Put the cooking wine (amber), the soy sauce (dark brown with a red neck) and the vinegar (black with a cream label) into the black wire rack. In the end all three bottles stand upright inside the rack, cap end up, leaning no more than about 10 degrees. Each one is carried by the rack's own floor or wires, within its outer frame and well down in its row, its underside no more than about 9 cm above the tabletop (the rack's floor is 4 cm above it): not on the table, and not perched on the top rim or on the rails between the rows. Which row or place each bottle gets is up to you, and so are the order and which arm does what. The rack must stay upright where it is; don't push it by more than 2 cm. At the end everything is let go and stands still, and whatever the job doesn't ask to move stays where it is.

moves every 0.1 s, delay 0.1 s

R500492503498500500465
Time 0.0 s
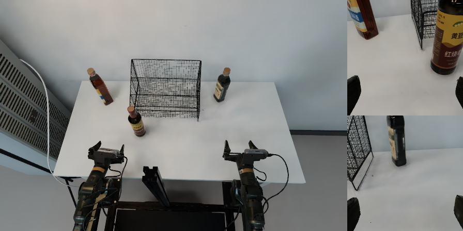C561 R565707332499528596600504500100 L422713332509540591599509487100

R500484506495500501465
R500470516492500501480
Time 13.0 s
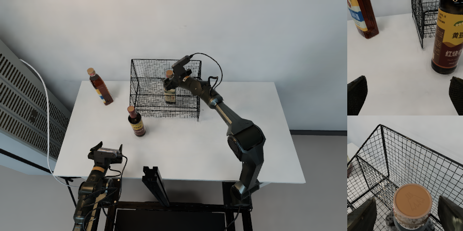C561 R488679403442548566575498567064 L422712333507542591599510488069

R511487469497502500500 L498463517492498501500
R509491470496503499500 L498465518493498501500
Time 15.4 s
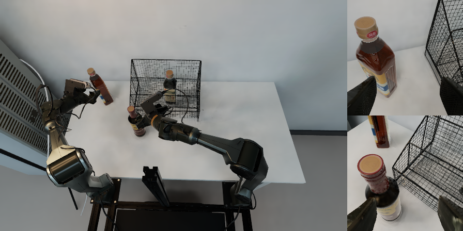C561 R462685357453561564580499559064 L399680387529552580594498466066

R483505487502503501500 L486491525508507496500
R489503492502502501500 L488492521508506496500
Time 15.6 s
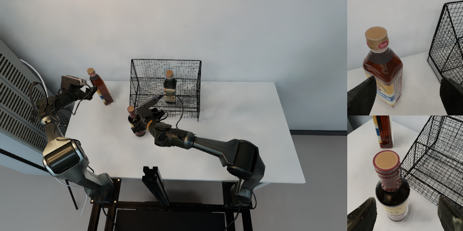C561 R458687353454560565581500558064 L395679392533548581593498463066

R493501495 L489493519508506496500
R494500496502502501500 L488493519508506497500
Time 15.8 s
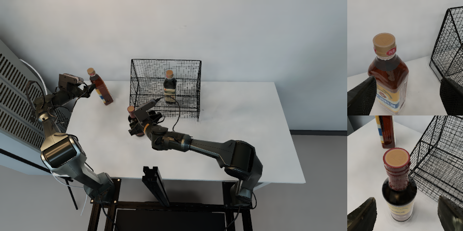C561 R457687353454560566582499558064 L393679395536545582592497461066

R494501496 L490494517508505497500
R496501497 L493493514507505497500
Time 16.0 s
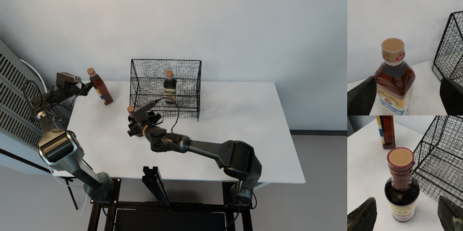C561 R455687352454559567582499557064 L391679398538542582591498459066

R497500498 L495493511506504497500
L497493509505504498500
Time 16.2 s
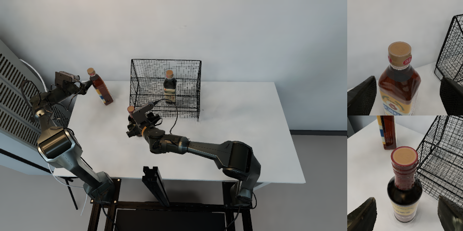C561 R455687351454559567582500557064 L389679400540540583591498458066

L497494508505503498500
L497494507505503498500
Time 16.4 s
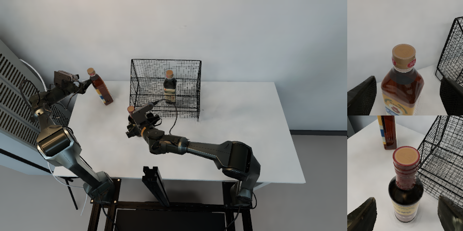C561 R455687351454559567582500557064 L388679401540538583590498457066

L497494507505503498500
L497494507505503498500
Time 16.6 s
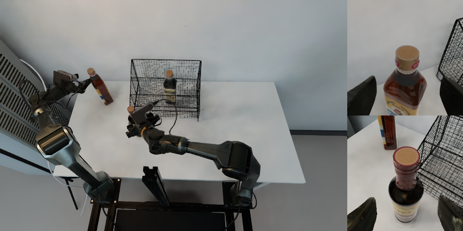C561 R454687351454559567582499557064 L387679402541537583590498456066

L498494505504503498500
L500494503503503498500
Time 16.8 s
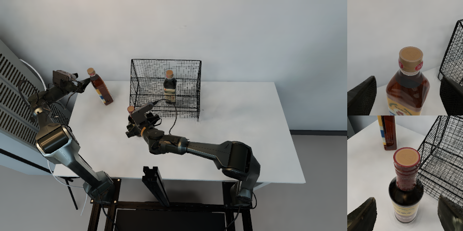C561 R454687351454558567582499557064 L386680403542536584590499456066

L502494502503502498500
L503494501502502498500
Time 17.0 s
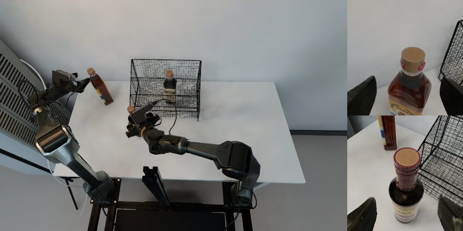C561 R454687351454558567582499557064 L386679404542535583589499455066

L503494501502502498500
L503495501502502498500
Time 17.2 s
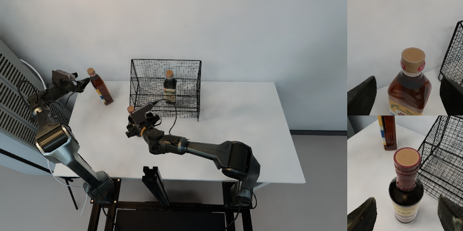C561 R454687351454558567582499557064 L386679404543535583589499455066

L503495501502502499500
L503495501
L503494501
L503494501
L503494501
L503494501502502499500
L503494501
L502496501
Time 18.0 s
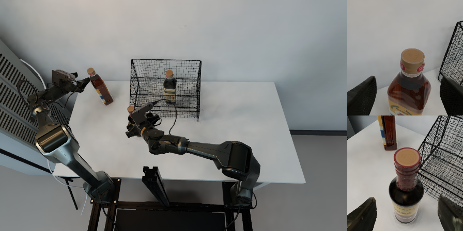C561 R454687351454558567582499557064 L386679404543535583589499455066

L502497501
L502497501
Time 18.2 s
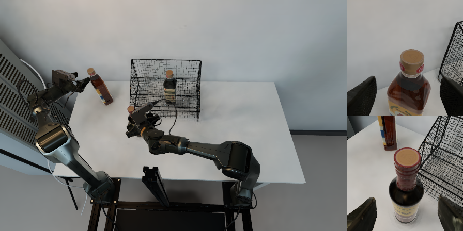C561 R454687351454558567582499557064 L386679404543535583589499454066

L502496501
L502496501
L502497501
L501498500
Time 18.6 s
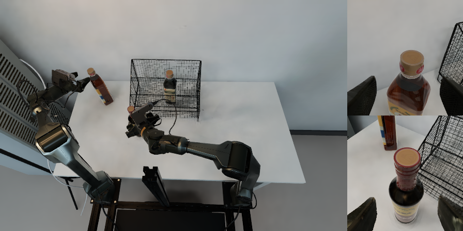C561 R454687351454558567582499557064 L386678404544534583589499454066

L501498500
L501498500
hold
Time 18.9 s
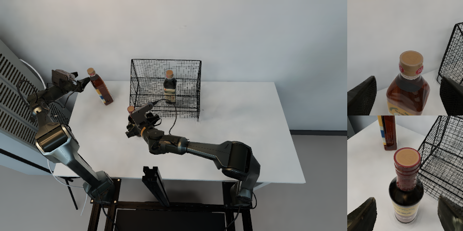C561 R454687351454558567582499557064 L387678404544534583589498454066

hold
hold
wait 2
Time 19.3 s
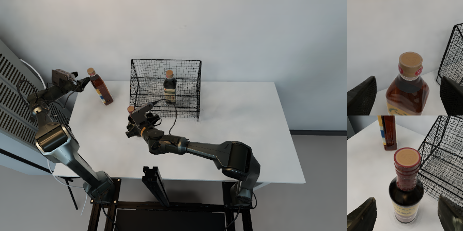C561 R454687351454558567582499557064 L387678404544533583589498454066

hold
R495505508 L506502509
R489509516 L511505517500502500500
R484512523 L516509525
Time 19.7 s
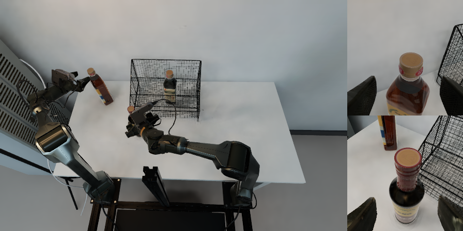C561 R453688352455559567583499556064 L388678405545533583588498453066

R482513527 L518511529500502500500
R483511524500499501482 L514511527500500500487
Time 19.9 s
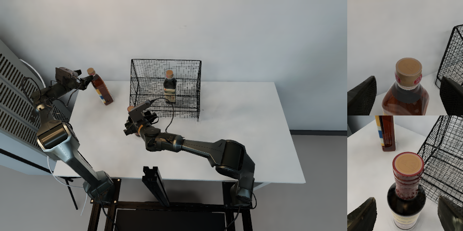C561 R450691357456558568583498556064 L391680410547533582587498451066

R485510520500499502482 L511510523500499501487
R489506513500499502460 L506507516500499501460
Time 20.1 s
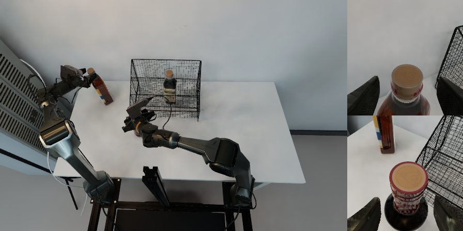C561 R448693361456558568583498556048 L393682414548533582587497450054

R493503508500499501465 L503504510500499501465
R496500504500499501480 L501501506500499501480
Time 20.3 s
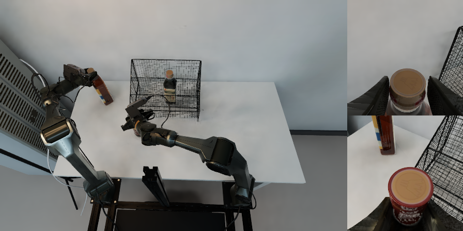C561 R447694362455558568583498556028 L394683415548533582587498450035

R498499503500499501485 L501501504500499501485
R498488503501498503486 L502492504502499501485
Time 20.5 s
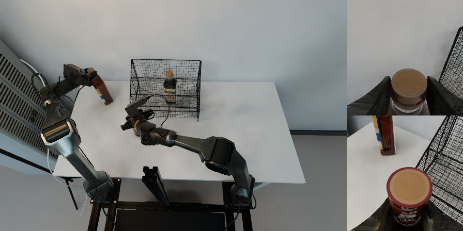C561 R447694362455558568583498556028 L394683415548533582587498450035

R497478503502498505486 L503482504504499501485
R496466503504497507490 L504471503506499500490
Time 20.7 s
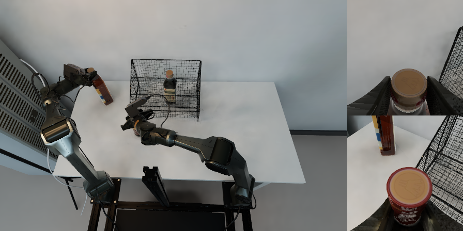C561 R447694362455558568583499556028 L394683415548533582587498450035

R496454503505497508490 L505460503508499501490
R500443502505497509490 L507449501508498501490
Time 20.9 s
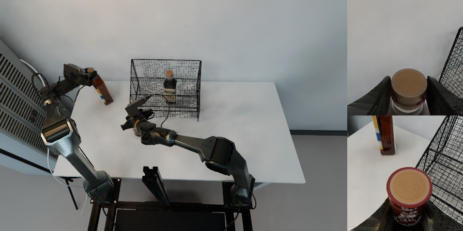C561 R446694362455559568583498556028 L394683416547533582587497451035

R504431502506497509490 L509438499509497501490
R515415502507497510490 L513420495509493501490
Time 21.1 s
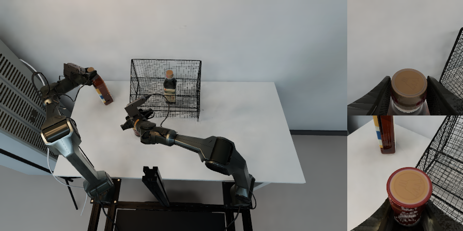C561 R447694362456561566582498556028 L394682416546535582588496452035

R513417503507497512490 L514423494510494501490
R509424504508497513490 L513433495511496501490
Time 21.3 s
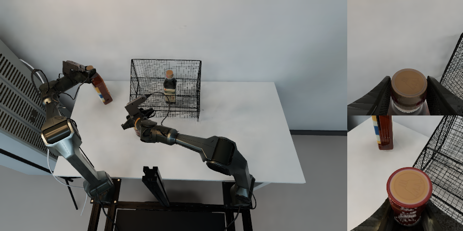C561 R450689362457562566582497556028 L395676416543535583589497455035

R513416504509497514490 L515427492511494501490
R510426502508497513490 L511437494510494501490
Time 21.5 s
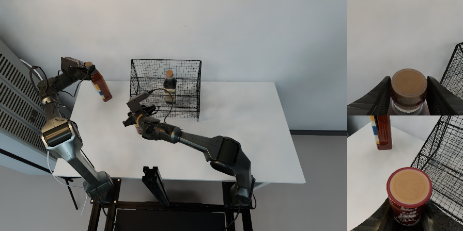C561 R451685362456561567583498556028 L396672415542535584590497456035

R523416502508496512490 L516423488510488501490
R519421502509496513490 L514429489511490501490
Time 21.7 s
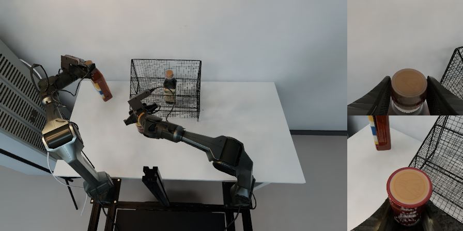C561 R454682362456561566582498557028 L397668414539536585591497460035

R512429502509496513490 L511438491511492501490
R521423503509496513490 L514430487511488500490
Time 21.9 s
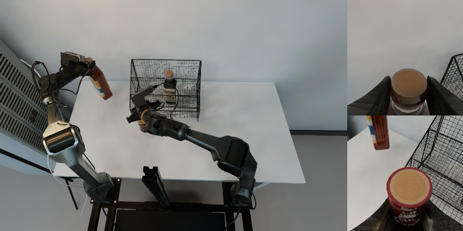C561 R457677363456560567583498556028 L400662413536534587593498463035

R516431502508496512490 L511439489510489501490
R530422502509496512490 L513431483511485501490
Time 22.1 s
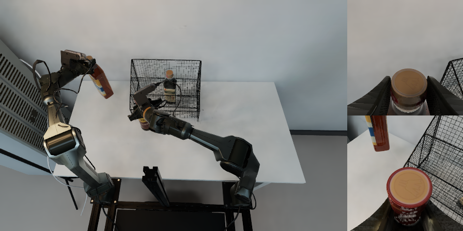C561 R460674363455561566582499557028 L401659413531536588595498468035

R523427503510497512490 L510437486512489501490
R533420504511496513490 L512431482512485500490
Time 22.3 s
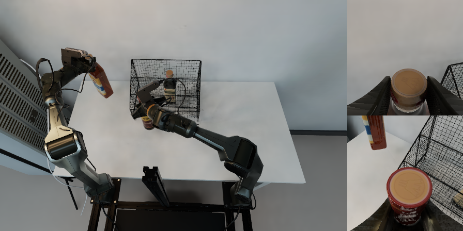C561 R464670364456561566582499557028 L403655411526536590596499472035

R524428503510496513490 L509438485512488500490
R527429505510497512490 L507438484513488500490
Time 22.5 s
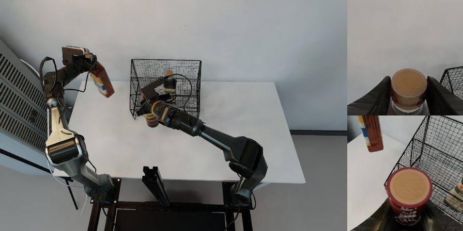C561 R469666364455561566582499557028 L406653410522537590597498477035

R530429508511497512490 L508436482514488501490
R534427510511497513490 L508434481515487501490
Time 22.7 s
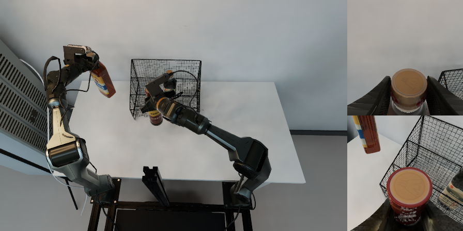C561 R473664365456562565582498557028 L407651408520537591598498480035

R525430508512497513490 L504438484515489501490
R515434504513497513490 L500442487515491501490
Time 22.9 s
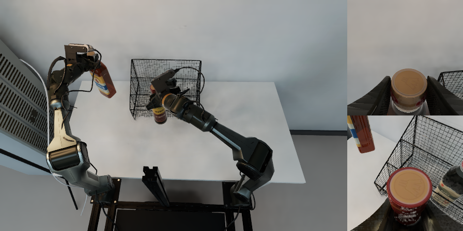C561 R479661368456562565582498557028 L409648407516538591599498483035

R517434508513498514490 L502440486516492501490
R524433513513498514490 L506435483517491501490
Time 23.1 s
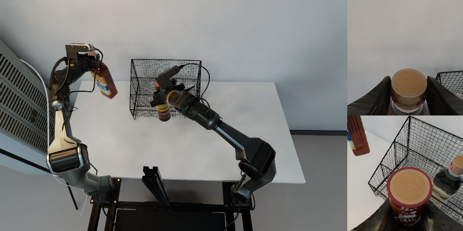C561 R480660369456562565582497557028 L410649406515540591599497485035

R533429518513498514490 L510428479519490502490
R526431513515498513490 L506429482520491501490
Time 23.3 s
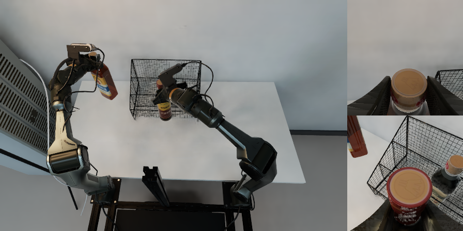C561 R485659372456563564582499557028 L412647405513541591599498487035

R516434506515498513490 L501432485520493501490
R517436509515498513490 L504431485520493501490
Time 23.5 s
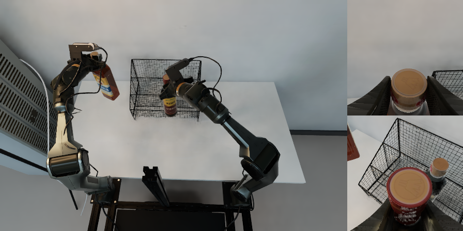C561 R489657374457563565582497557028 L414646403512540591599496489035

R522436516515498514490 L509429481521493502490
R519437513515498514490 L507430482521494502490
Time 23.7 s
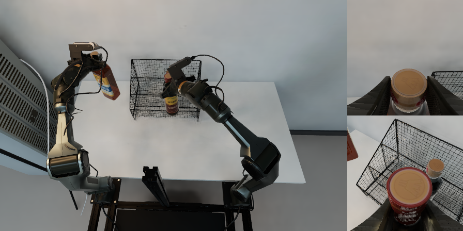C561 R491657376456563564582500557028 L415645402509541591600498491035

R524434518517499512490 L510427481522494500490
R516435511517499512490 L505430484522495500490
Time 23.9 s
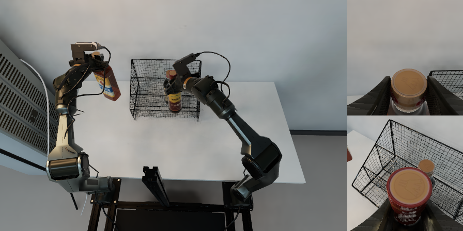C561 R496656379457563564582499557028 L417643401508541591600497492035

R509437505516499513490 L502433486522496501490
R513440512516500512490 L506431484522496501490
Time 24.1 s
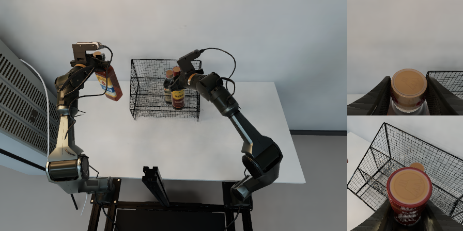C561 R498654381456562565582498557028 L419643400508541591600497493035

R521441521515500512490 L512428482522496501490
R518441518516500512490 L510429483522496501490
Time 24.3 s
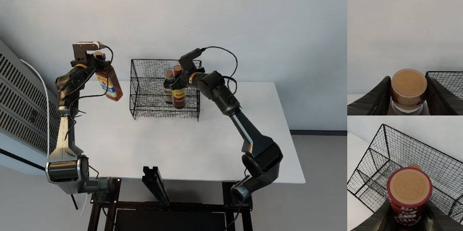C561 R500653383455562564582500557028 L420642399506541591600498494035

R522441521517500510490 L513427481523497500490
R515442513517500510490 L508431483522497500490
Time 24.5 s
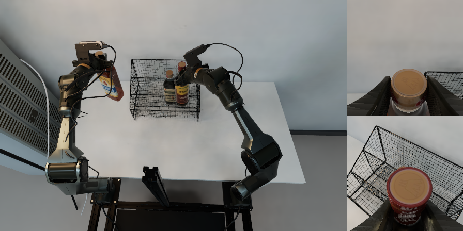C561 R504653387456562565582499557028 L422640398505541591600498495035

R507442507516499511490 L505433485522498500490
R510443514516500511490 L510433483521498500490
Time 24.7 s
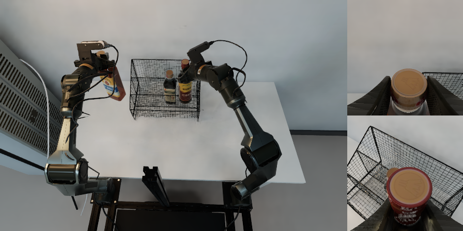C561 R507653389456562565582499557028 L424640398504541591600498496035

R516443524516500511490 L518431481521498500490
R514443520516501511490 L515432482522498500490
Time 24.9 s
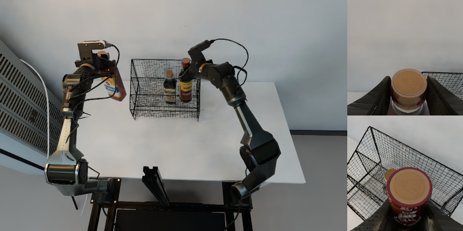C561 R507653392455562564582501557028 L426639397503541591600499498035

R512443516517501509490 L511432484522499499490
R507446518517501509490 L515434485522498499490
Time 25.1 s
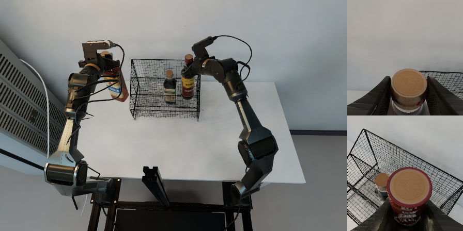C561 R511653396456562565582499557028 L429638396502541591600497499035

R503448523517500510490 L522435484521497499490
R500453524517500511490 L528439487520494498490
